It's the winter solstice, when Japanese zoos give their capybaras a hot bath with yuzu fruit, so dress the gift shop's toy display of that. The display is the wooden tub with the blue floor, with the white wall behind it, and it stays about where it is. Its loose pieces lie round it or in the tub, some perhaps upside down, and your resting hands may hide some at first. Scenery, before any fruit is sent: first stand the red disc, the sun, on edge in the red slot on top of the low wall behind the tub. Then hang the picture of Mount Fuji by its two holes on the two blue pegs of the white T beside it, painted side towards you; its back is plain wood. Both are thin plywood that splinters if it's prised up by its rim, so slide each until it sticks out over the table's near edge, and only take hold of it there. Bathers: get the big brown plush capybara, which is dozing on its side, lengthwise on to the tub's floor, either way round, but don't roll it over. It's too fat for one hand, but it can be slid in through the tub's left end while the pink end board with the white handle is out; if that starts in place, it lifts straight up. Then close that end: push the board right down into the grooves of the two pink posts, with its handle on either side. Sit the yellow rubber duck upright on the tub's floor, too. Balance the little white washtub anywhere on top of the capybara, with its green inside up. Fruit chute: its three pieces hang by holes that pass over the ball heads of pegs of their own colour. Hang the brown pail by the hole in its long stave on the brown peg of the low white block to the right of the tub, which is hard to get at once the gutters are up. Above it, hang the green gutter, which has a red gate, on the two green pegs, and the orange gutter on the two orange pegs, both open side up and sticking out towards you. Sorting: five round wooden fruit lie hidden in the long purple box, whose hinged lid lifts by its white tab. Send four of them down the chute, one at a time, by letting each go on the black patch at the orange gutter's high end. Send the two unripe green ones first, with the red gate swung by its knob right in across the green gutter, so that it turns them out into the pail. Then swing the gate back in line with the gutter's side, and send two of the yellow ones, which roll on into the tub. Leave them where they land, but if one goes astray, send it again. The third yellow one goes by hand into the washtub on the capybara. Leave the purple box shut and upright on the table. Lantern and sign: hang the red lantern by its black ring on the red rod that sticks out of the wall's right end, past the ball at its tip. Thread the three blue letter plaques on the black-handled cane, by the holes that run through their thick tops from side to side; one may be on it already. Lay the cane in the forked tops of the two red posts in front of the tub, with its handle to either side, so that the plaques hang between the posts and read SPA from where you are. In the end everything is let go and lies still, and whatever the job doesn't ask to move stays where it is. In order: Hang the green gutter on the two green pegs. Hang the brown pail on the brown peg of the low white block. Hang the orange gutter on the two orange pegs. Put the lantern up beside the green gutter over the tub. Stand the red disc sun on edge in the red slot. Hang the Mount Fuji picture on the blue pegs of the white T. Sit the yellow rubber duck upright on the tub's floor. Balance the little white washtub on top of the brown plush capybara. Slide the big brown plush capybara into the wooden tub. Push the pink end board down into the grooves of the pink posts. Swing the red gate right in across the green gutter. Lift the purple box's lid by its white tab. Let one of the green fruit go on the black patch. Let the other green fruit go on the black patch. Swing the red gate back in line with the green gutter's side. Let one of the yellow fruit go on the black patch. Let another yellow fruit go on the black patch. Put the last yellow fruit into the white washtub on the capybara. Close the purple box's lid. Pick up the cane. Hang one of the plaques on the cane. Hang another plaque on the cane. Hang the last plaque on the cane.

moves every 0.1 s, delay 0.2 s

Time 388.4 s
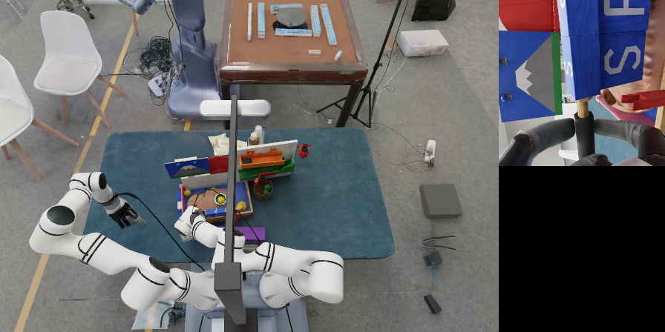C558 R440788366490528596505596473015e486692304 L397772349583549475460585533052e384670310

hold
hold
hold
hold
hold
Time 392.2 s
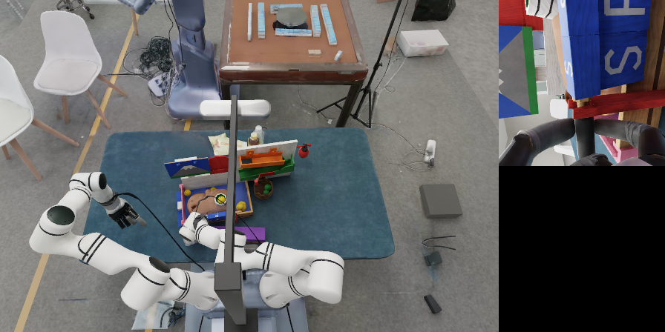C558 R440801366486528595506596473015e486701307 L397772349583549475460585533052e384670310

R499499500500497503490
R500499500499499504490
R500499500499500504490
R500499500500500504490
hold
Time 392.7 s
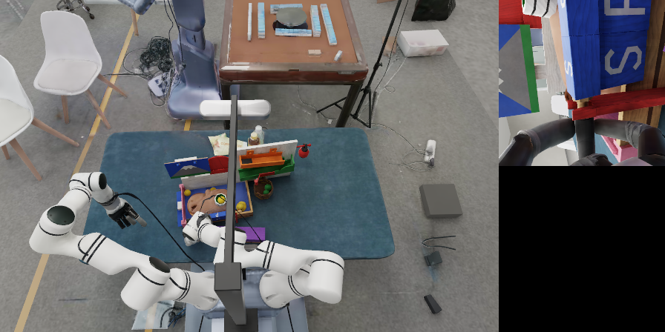C558 R440801366483528594503596472015e487699308 L397772349583549475460585533052e384670310

hold
hold
hold
hold
hold
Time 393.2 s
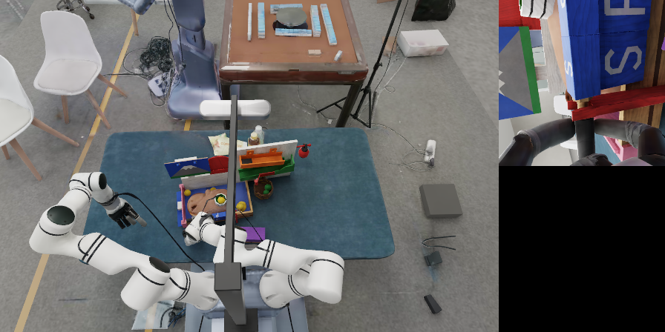C558 R440801366483527595501596472015e487697308 L397772349583549475460585533052e384670310

hold
R500500500500499500522
R500500500500499500522
R500500500500500500514
R501501499499500500505
